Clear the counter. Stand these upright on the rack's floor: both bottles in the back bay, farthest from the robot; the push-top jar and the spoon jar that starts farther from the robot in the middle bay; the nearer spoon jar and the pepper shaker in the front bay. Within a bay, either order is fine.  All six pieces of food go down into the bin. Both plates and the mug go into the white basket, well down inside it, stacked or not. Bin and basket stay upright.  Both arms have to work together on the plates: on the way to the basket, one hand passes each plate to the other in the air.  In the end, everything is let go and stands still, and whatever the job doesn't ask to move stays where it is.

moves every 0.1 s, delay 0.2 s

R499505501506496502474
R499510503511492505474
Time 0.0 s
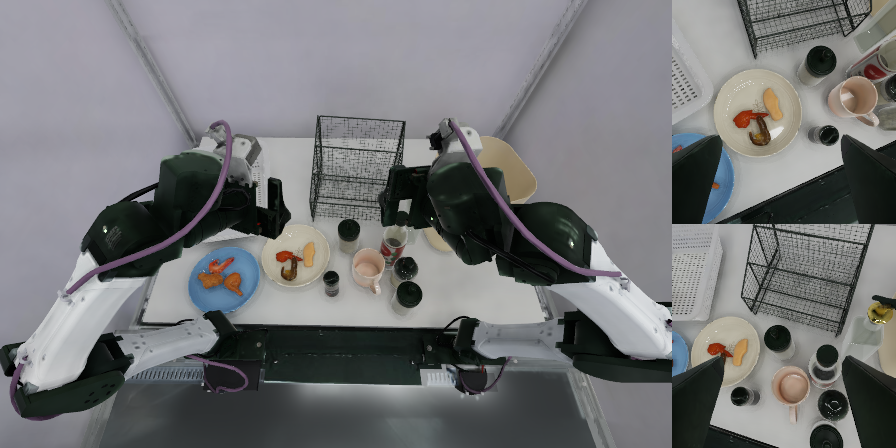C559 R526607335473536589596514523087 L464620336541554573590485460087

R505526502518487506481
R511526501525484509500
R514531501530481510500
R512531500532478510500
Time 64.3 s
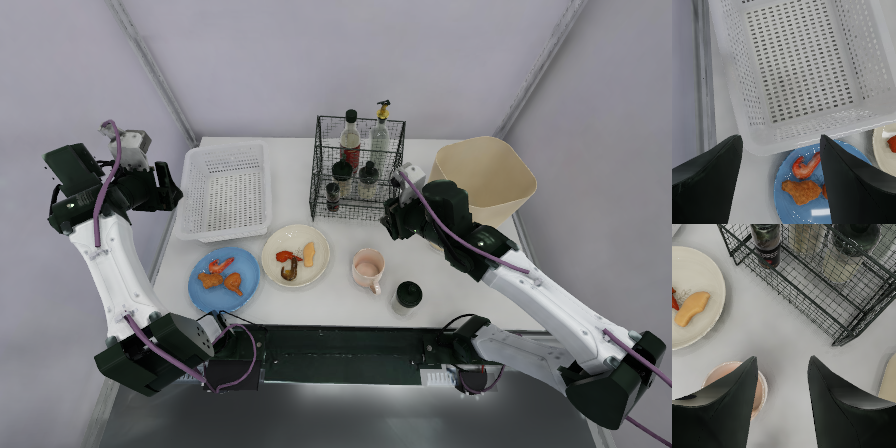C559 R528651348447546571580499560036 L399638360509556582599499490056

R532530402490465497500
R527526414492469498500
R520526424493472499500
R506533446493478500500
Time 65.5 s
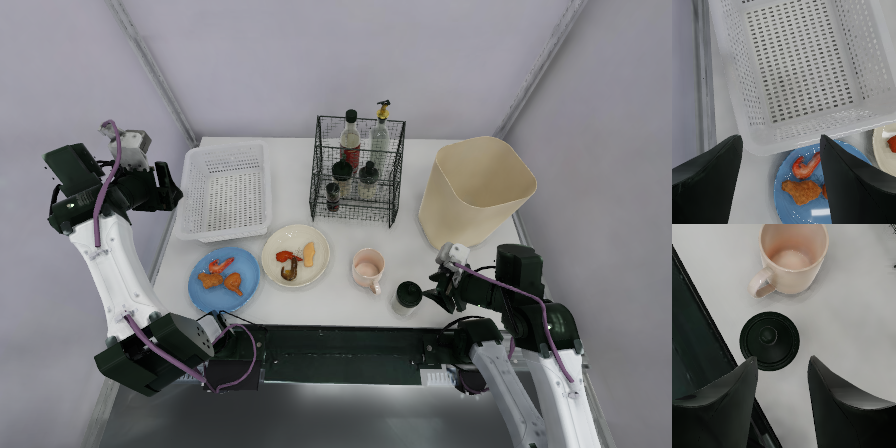C559 R546665311428552546552496585036 L399638360509556582599499490056

R495503493497496503500
R497501495498498502500
R499500498
hold
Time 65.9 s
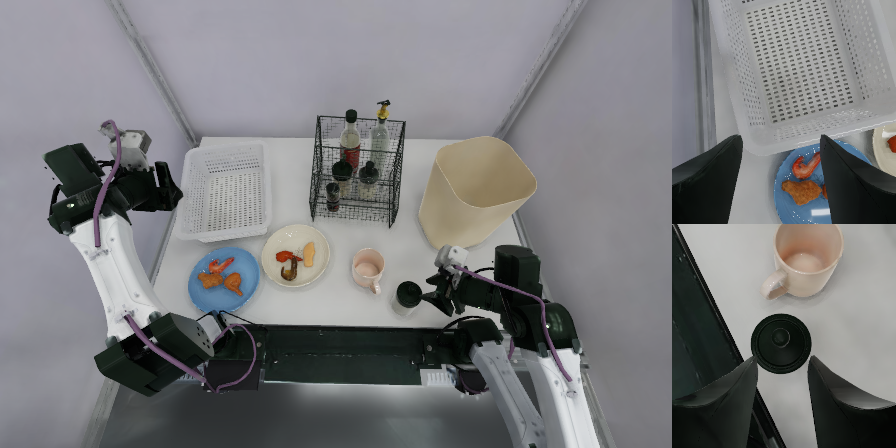C559 R545666310425550542548499587036 L399638360509556582599499490056

hold
hold
hold
R494503510501503500506
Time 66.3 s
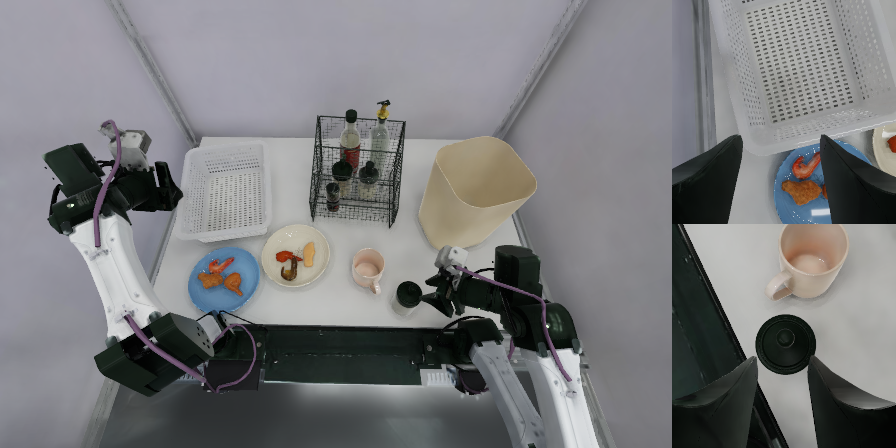C559 R544665309424550541548500588036 L399638360509556582599499490056

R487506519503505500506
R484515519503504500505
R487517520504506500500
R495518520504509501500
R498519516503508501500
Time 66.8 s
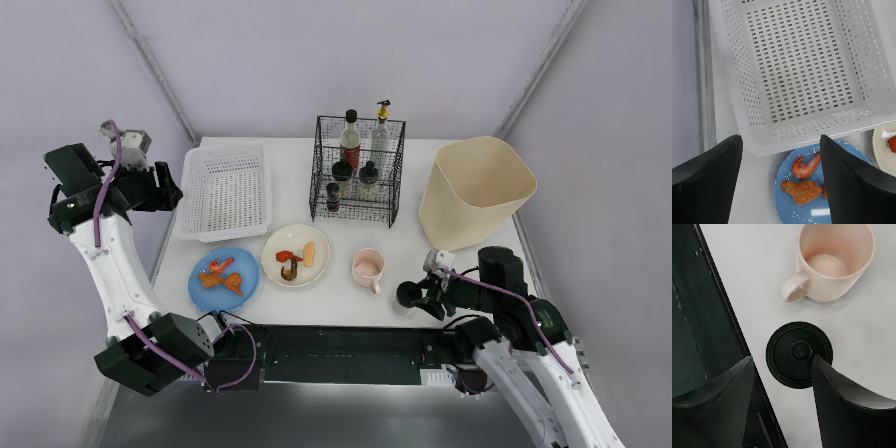C559 R540671308422552535542502591042 L399638360509556582599499490056

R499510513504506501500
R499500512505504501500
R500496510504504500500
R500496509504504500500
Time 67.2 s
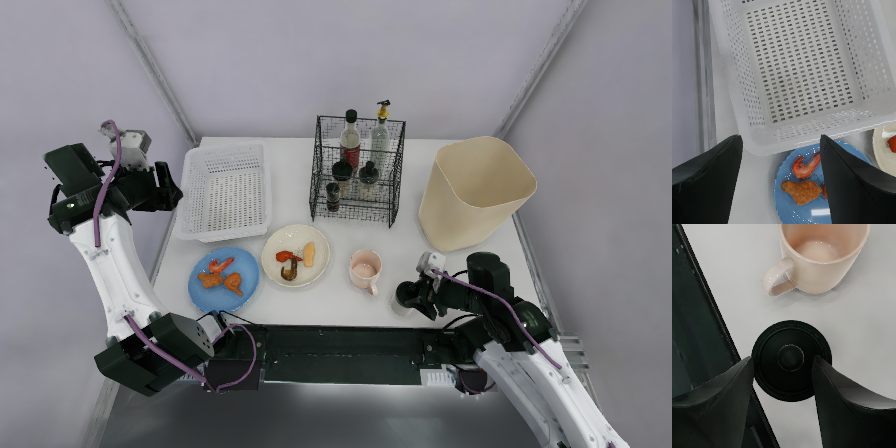C559 R539678311423552538545503589042 L399638360509556582599499490056

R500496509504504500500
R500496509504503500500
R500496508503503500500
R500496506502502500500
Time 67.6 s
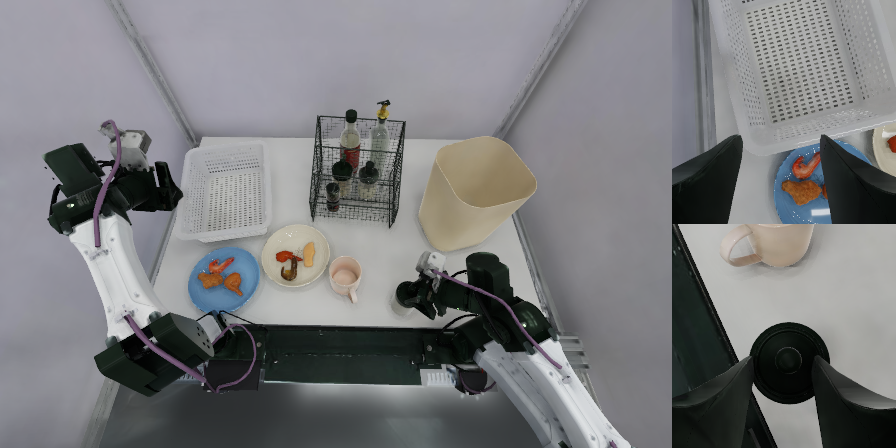C559 R539678311424552539546502589042 L399638360509556582599499490056

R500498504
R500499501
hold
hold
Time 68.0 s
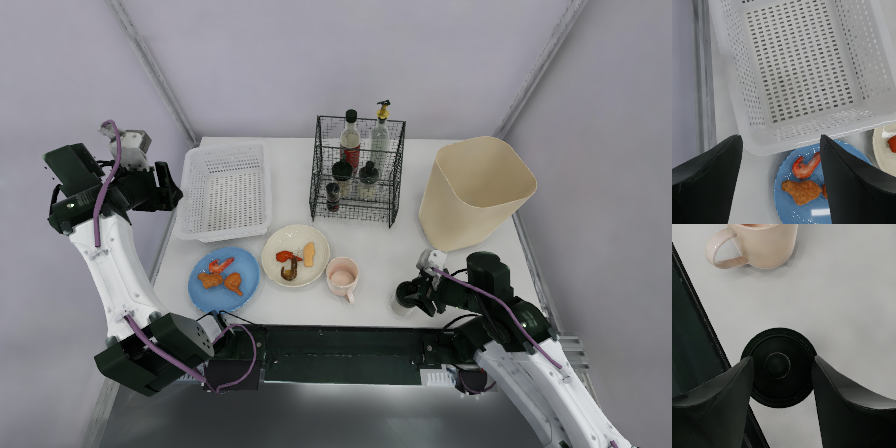C559 R539677313425550542549500587042 L399638360509556582599499490056

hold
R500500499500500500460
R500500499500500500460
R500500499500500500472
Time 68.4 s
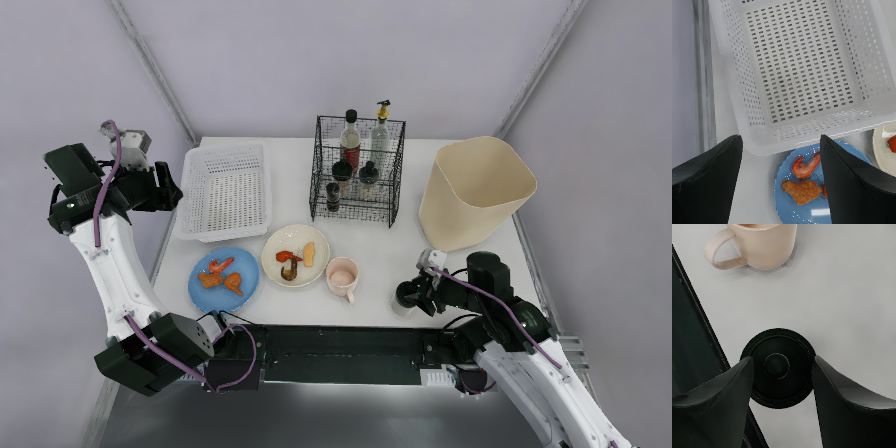C559 R539677313425550542549500587042 L399638360509556582599499490056

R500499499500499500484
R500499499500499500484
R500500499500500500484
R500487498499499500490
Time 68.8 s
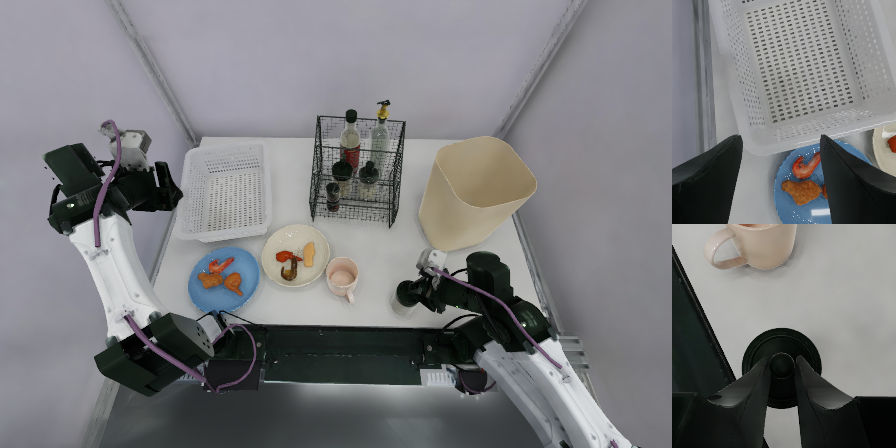C559 R539677313425551542549500587017 L399638360509556582599499490056

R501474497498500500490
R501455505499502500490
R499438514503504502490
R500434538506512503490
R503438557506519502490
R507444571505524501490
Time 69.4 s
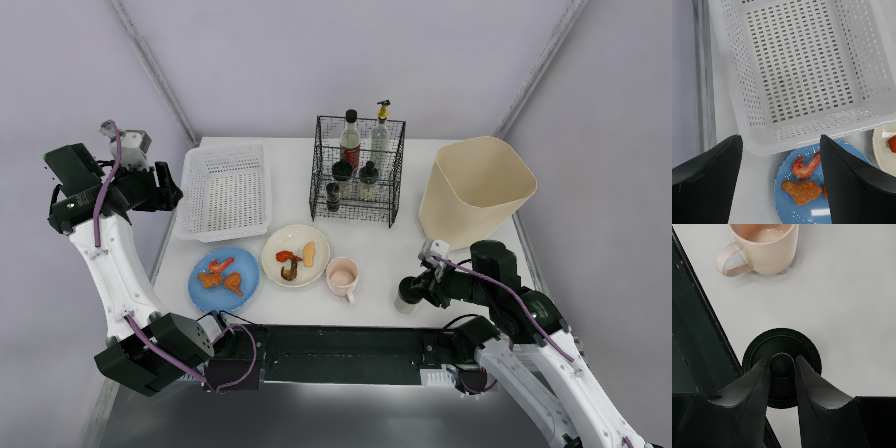C559 R539667314426553541550502587017 L399638360509556582599499490056

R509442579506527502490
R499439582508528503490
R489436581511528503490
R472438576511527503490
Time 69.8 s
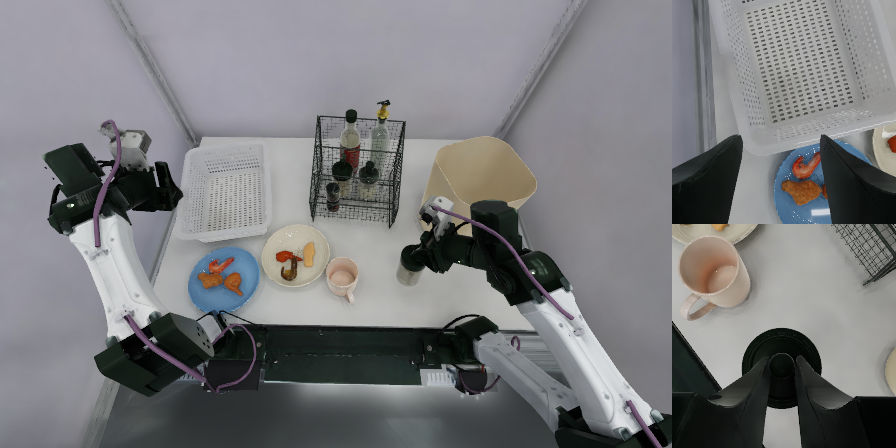C559 R540655332437557553566504575017 L399638360509556582599499490056

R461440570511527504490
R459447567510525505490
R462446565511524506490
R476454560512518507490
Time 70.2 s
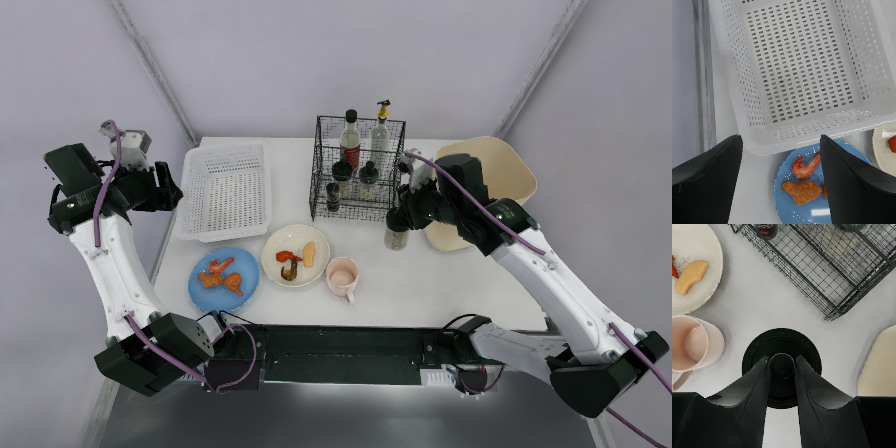C559 R530645352451561563579501561017 L399638360509556582599499490056

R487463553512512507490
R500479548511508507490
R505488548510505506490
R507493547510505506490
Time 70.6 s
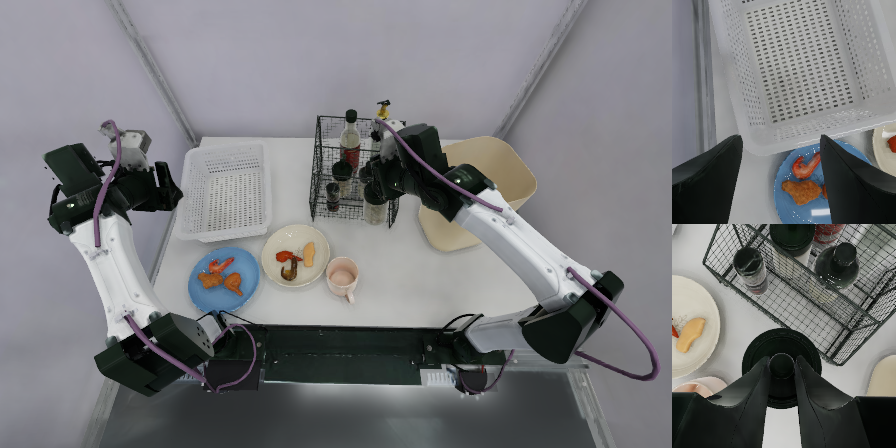C559 R520641367459559569586500551017 L399638360509556582599499490056

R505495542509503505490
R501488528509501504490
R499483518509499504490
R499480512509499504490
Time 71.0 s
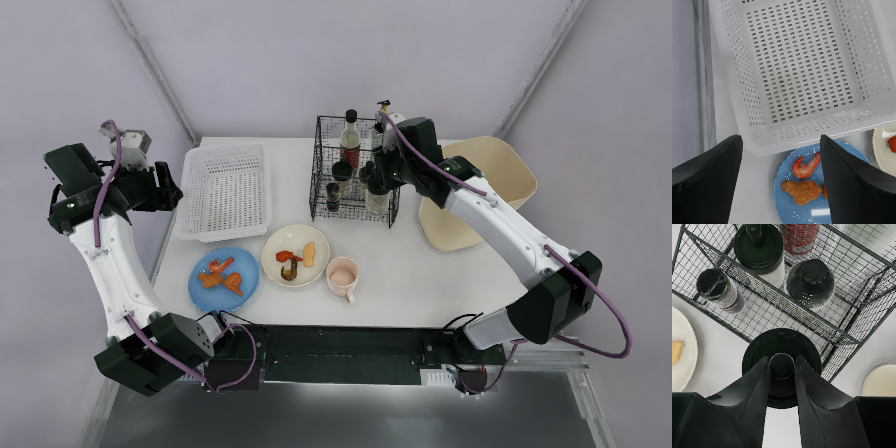C559 R523647378464559572589501545017 L399638360509556582599499490056

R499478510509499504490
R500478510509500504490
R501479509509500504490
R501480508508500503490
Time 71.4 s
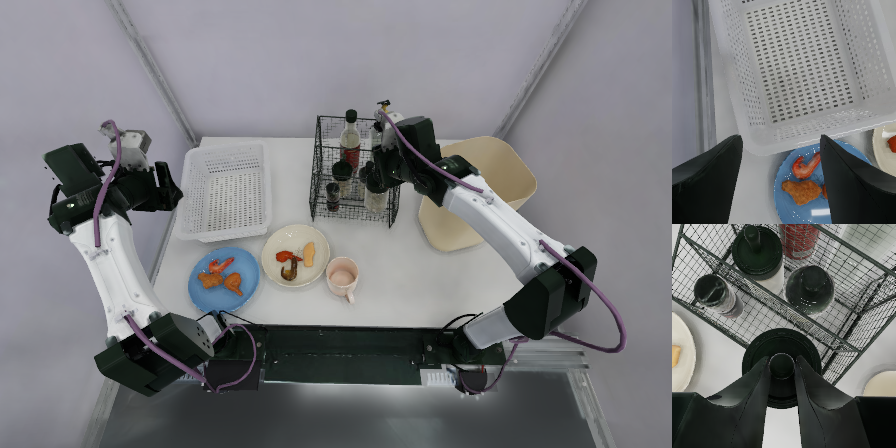C559 R523647380463559572589501545017 L399638360509556582599499490056

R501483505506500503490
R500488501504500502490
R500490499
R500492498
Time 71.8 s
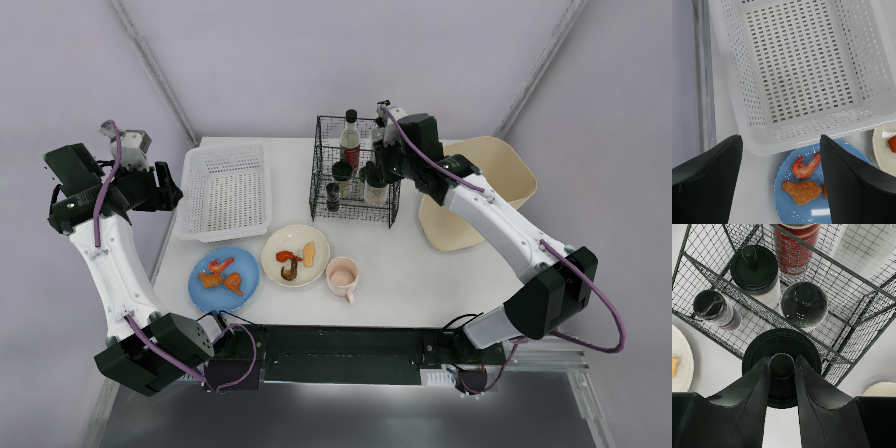C559 R523644383462554575589500545017 L399638360509556582599499490056

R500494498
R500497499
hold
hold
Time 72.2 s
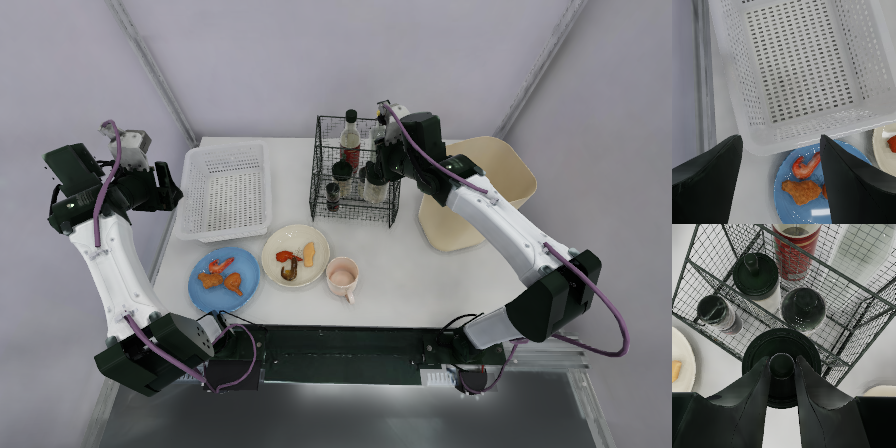C559 R523642382461552576589500545017 L399638360509556582599499490056

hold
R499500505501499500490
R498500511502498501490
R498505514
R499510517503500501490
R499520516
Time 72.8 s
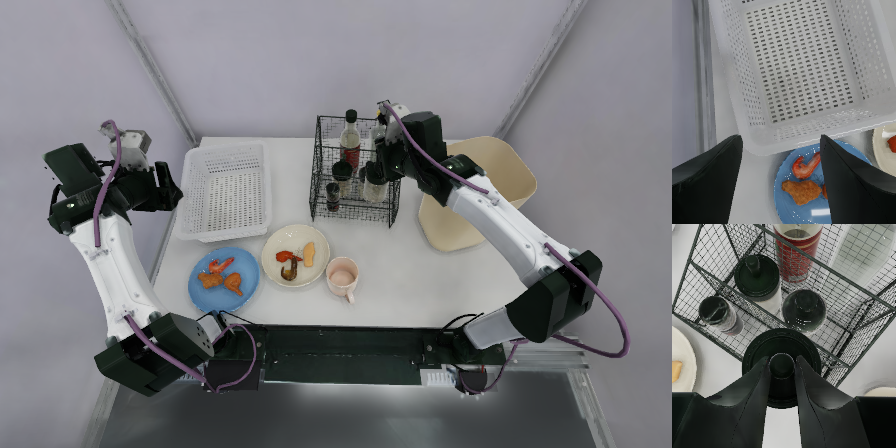C559 R523641383460551576589501546017 L399638360509556582599499490056

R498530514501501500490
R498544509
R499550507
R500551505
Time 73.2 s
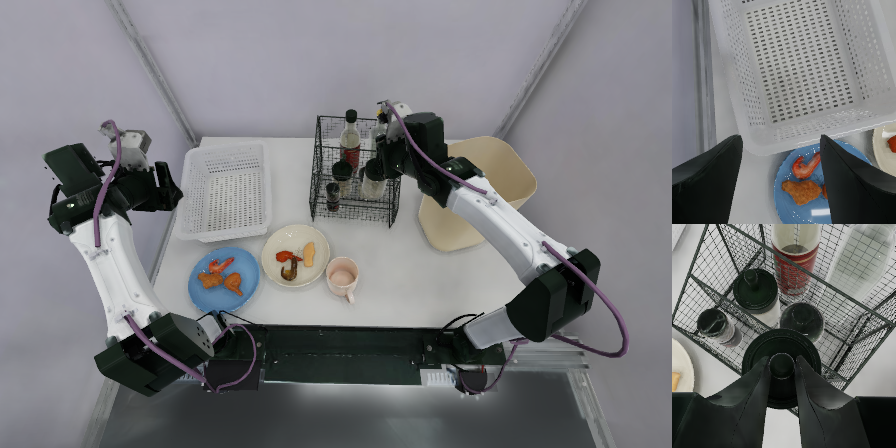C559 R522641385458547578588501547017 L399638360509556582599499490056

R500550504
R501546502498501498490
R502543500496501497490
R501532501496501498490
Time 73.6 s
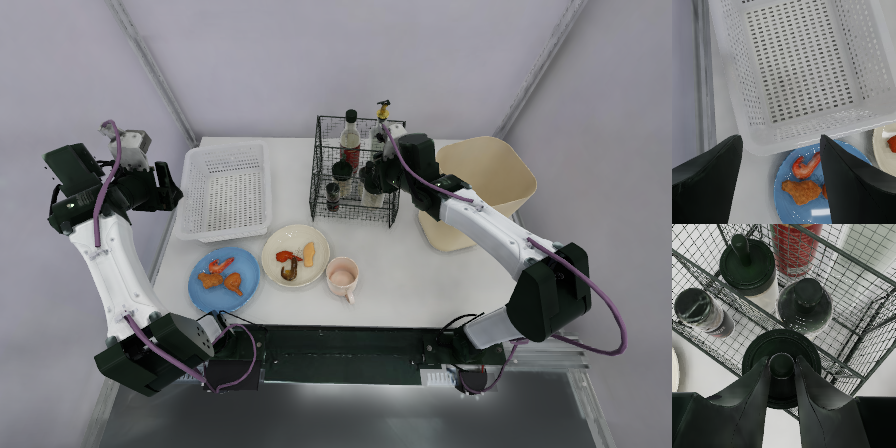C559 R523657385459549577588501547017 L399638360509556582599499490056

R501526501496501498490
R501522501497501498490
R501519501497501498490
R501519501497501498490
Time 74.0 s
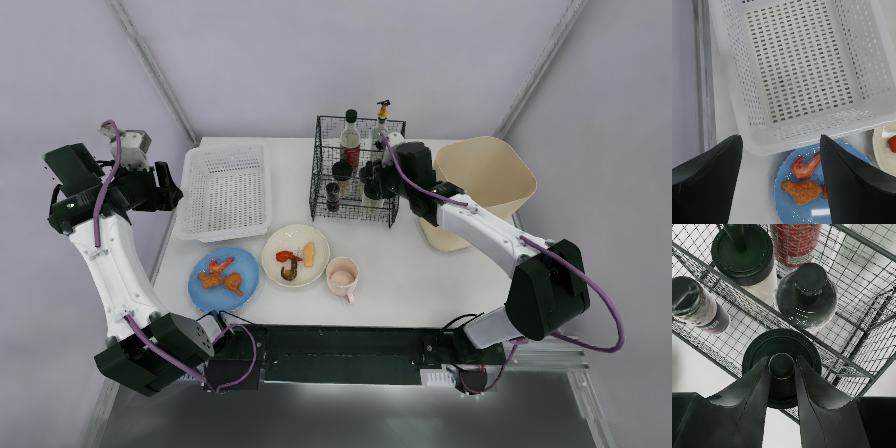C559 R523661384459549577588501547017 L399638360509556582599499490056

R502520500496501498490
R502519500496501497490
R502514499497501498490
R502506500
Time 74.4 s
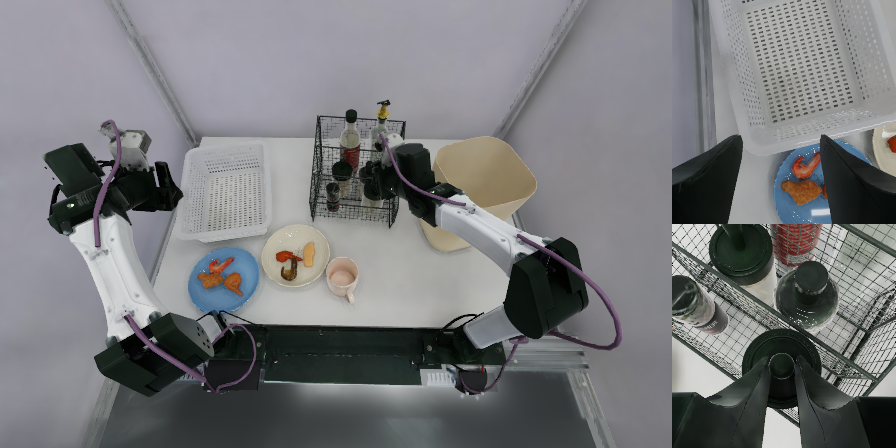C559 R523663385459550576588501547017 L399638360509556582599499490056

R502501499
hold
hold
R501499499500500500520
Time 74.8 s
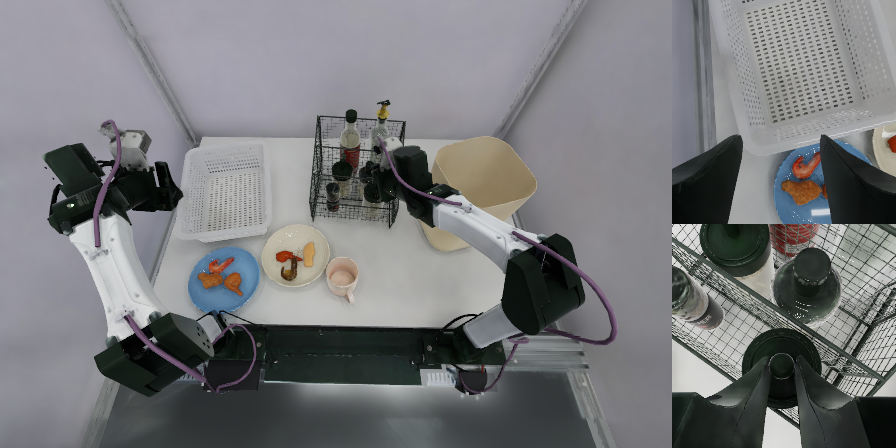C559 R523666385460552576589500546017 L399638360509556582599499490056

R501499499500500500520
R501500499500500500519
R501501498
R502502498
R502502498
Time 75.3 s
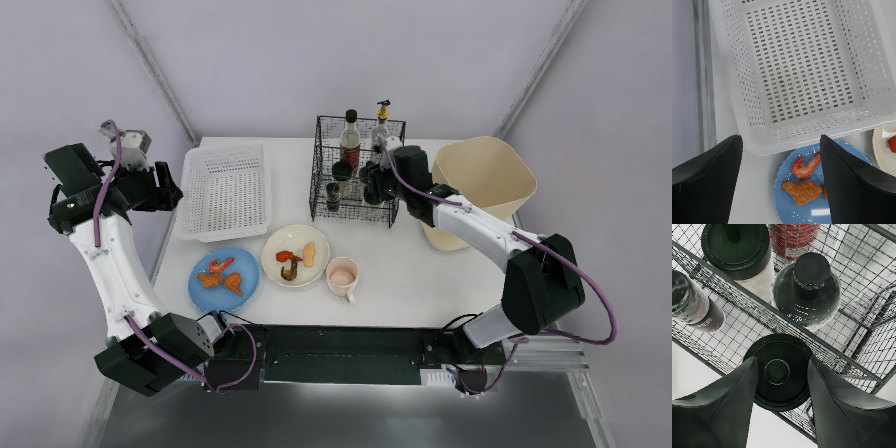C559 R523665385460551576589500546036 L399638360509556582599499490056

R502502498
R505495490497500498500
R509488482496500498500
R513478476496500498500
R514469475497500498500
R513463475
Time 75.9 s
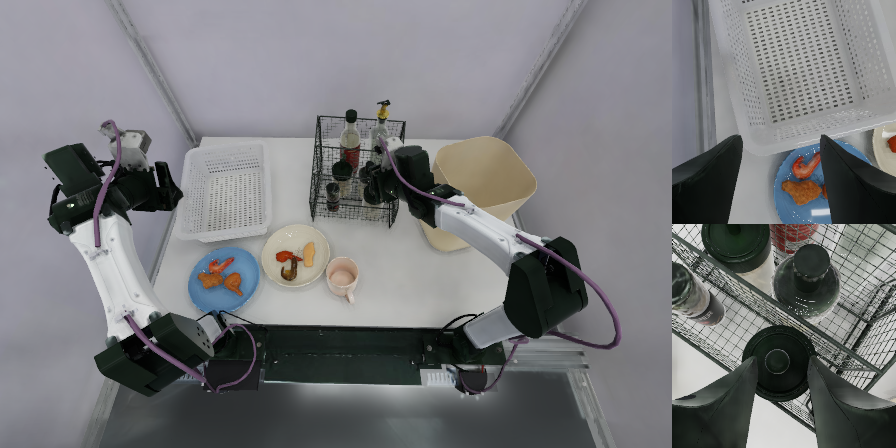C559 R524664383460552575589500546036 L399638360509556582599499490056

R512459476
R500467478498499498500
R490477479497498497500
R469500479494495495500
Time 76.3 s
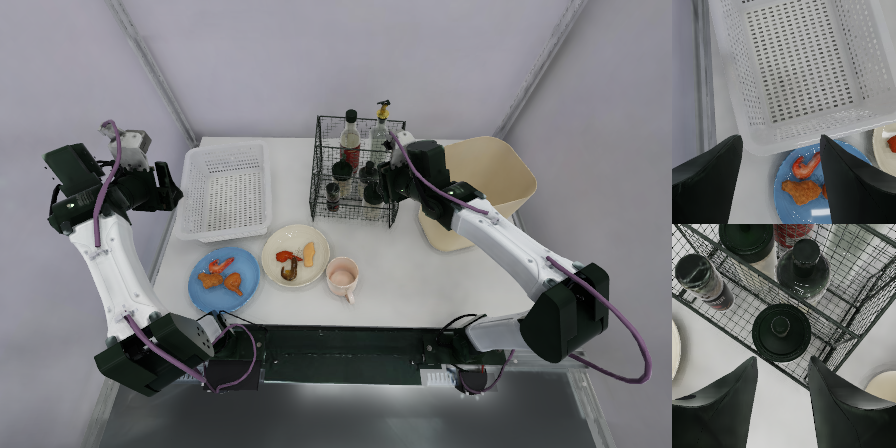C559 R527653376460552575589500546036 L399638360509556582599499490056

R452519477491492493500
R438531474489490492500
R433538473487490491500
R431536472487490491500
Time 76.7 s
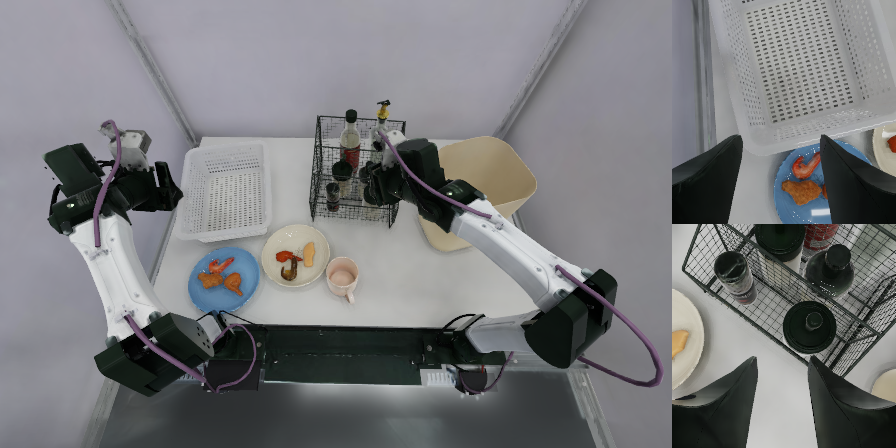C559 R518650369457555572585498552036 L399638360509556582599499490056

R430531472489490492500
R430530472489490492500
R431533471489489492500
R431535470488489491500
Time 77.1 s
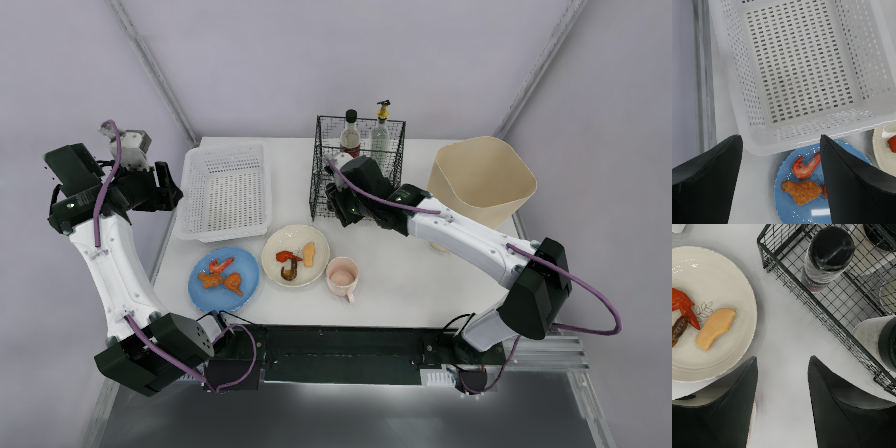C559 R496662361453567558576498564036 L399638360509556582599499490056

R432536469488489490500
R434536472489489490500
R436537474491489491500
R455540481493492493500
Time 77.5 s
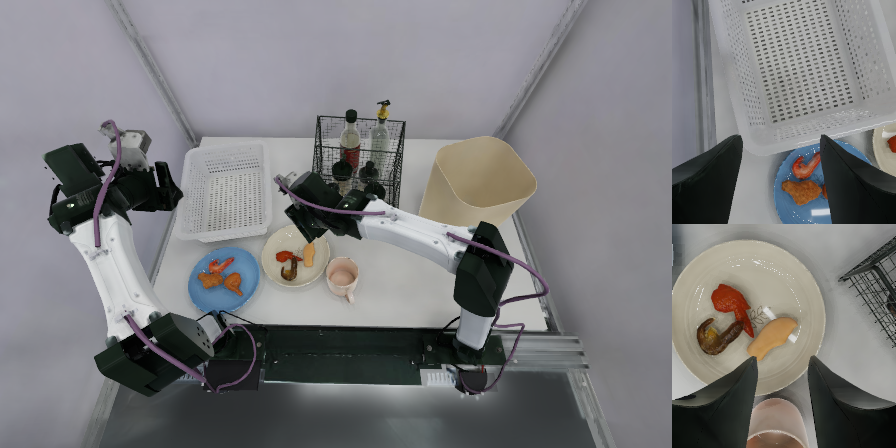C559 R473671353451575545567499574036 L399638360509556582599499490056

R470541488494495494500
R488530491495498496500
R491515495496499498500
R493504496
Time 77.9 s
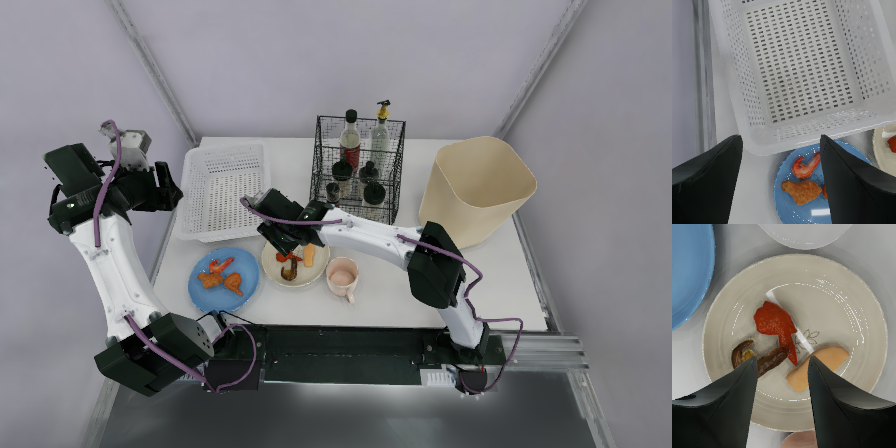C559 R459683348453580537561498580036 L399638360509556582599499490056

R493501496
R494503496
R494504495
R495504495
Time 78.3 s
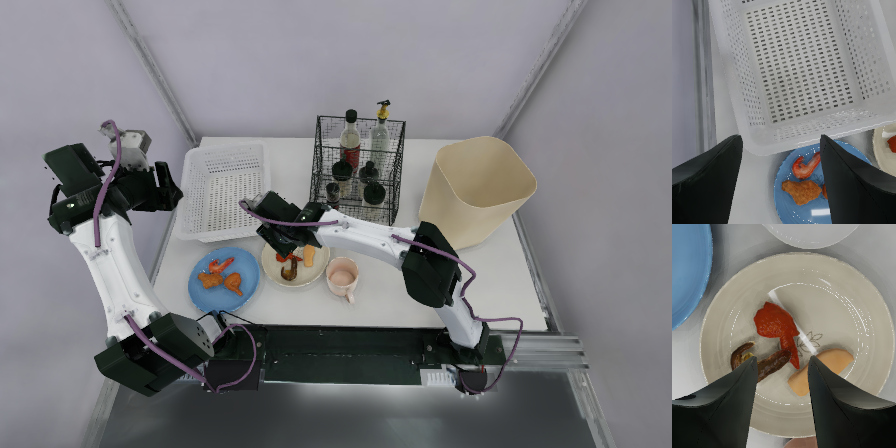C559 R458684348454580537561498580036 L399638360509556582599499490056

R498506495
R501506496
R502503498
hold
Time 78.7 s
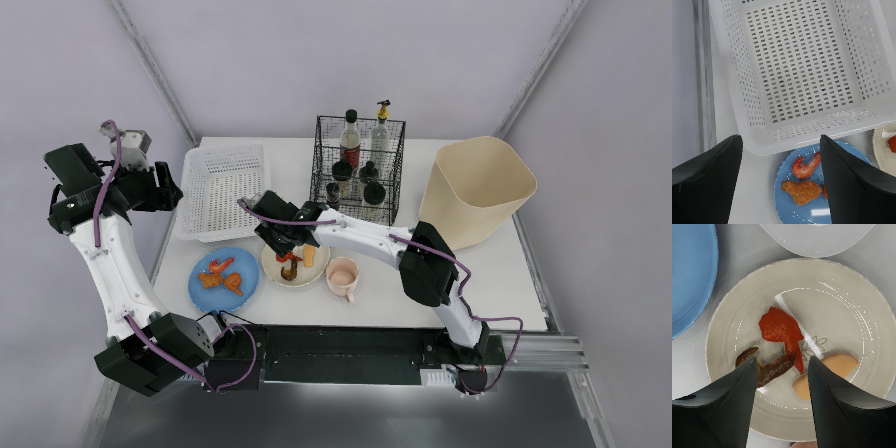C559 R457685348453581536561500580036 L399638360509556582599499490056

hold
hold
hold
hold
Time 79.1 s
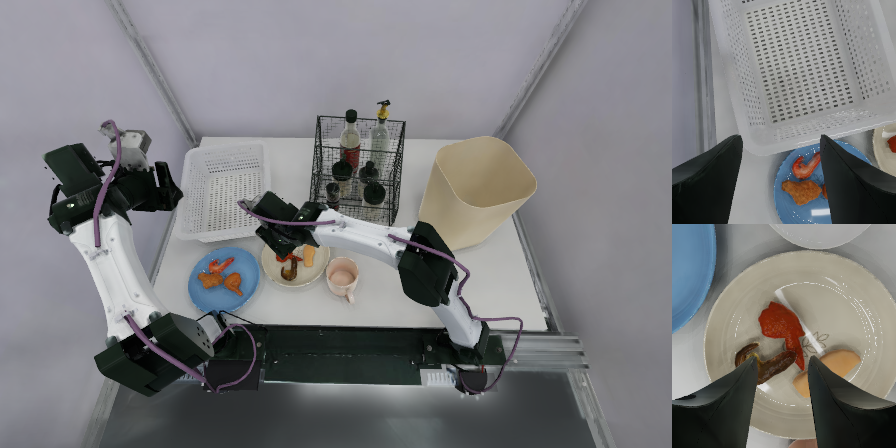C559 R457685348454582535561500580036 L399638360509556582599499490056

R494508503501500502535
R490517506502500503535
R488529506502500503524
R489540506
R494545503
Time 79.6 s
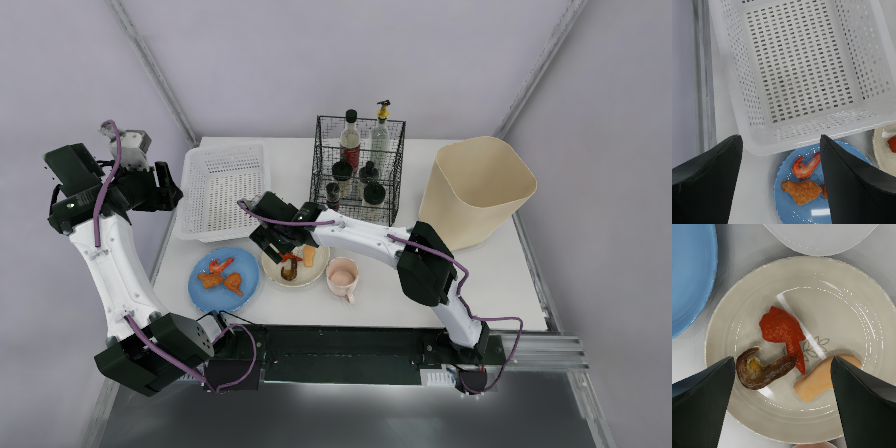C559 R456686348453581535561500580070 L399638360509556582599499490056

R497543501
R500536500500500500500
R500528499500500500500
R500519500
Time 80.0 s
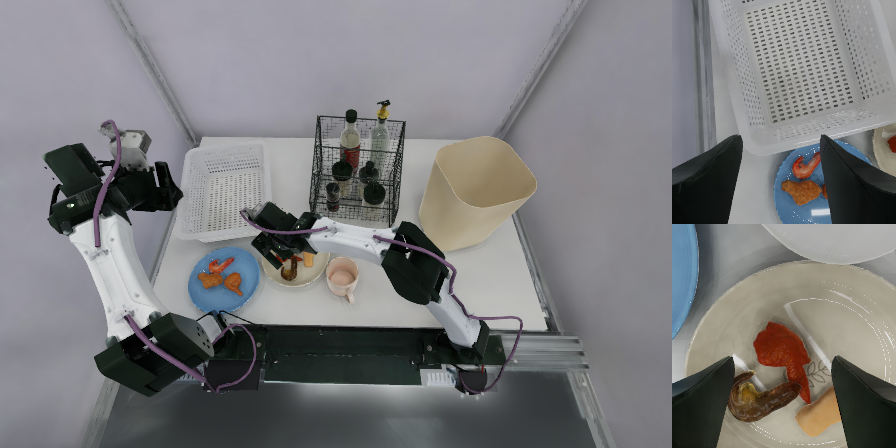C559 R455697349453581535561500580071 L399638360509556582599499490056

R500513499
R501510499
R502510498
R502510498
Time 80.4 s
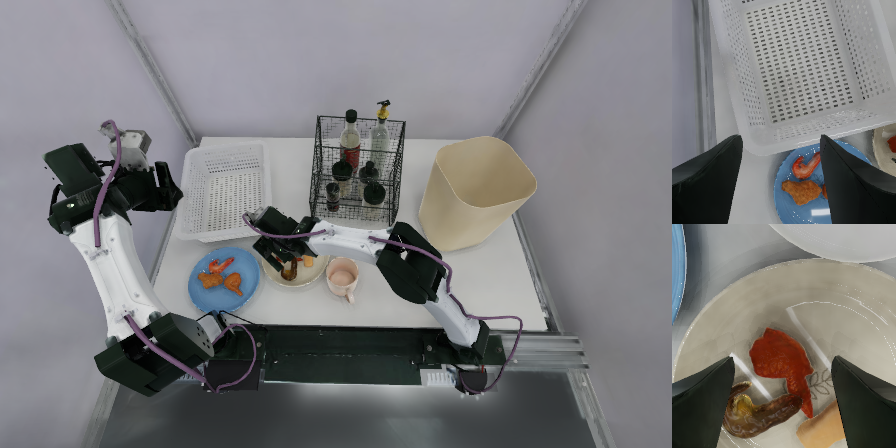C559 R454701350453581535561500580071 L399638360509556582599499490056

R503510498
R503509498
R501505499
hold
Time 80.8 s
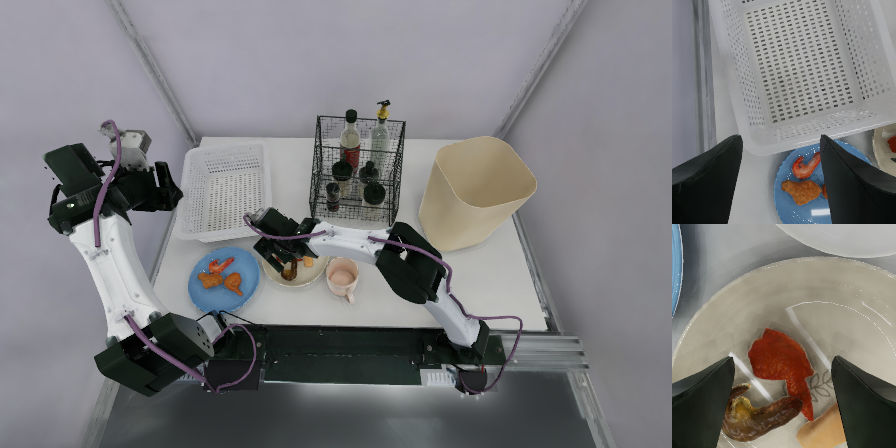C559 R455703349453581535561500580071 L399638360509556582599499490056

hold
hold
hold
hold
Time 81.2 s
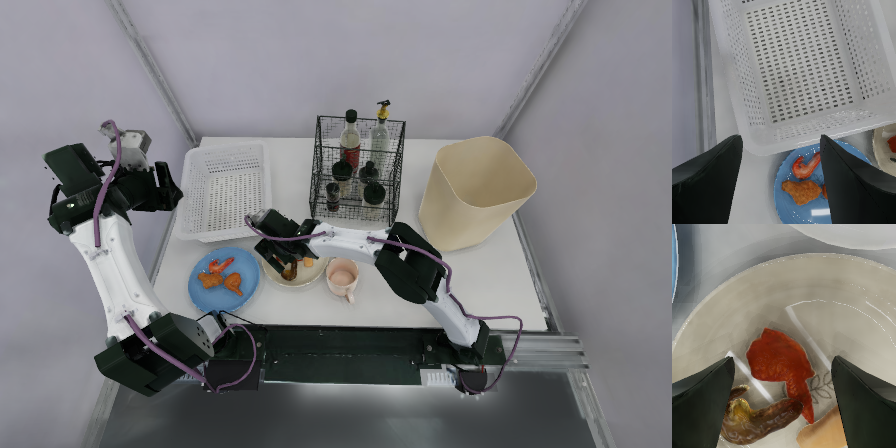C559 R455704349453581535561500580071 L399638360509556582599499490056

R501501499500500499460
R501500499500500499460
R501500499500500499460
R501500500500500500463
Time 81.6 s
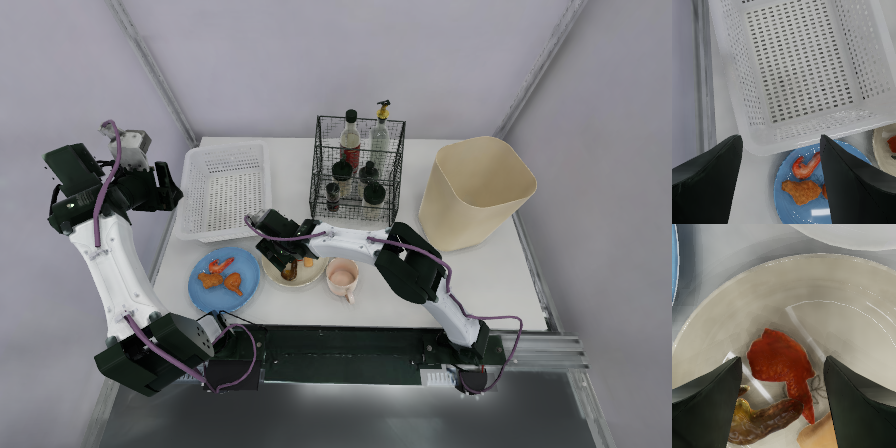C559 R455704349453581535560500580049 L399638360509556582599499490056

R501500500500500500463
R501500500500500500463
R504487499500500498490
R507474498499501497490
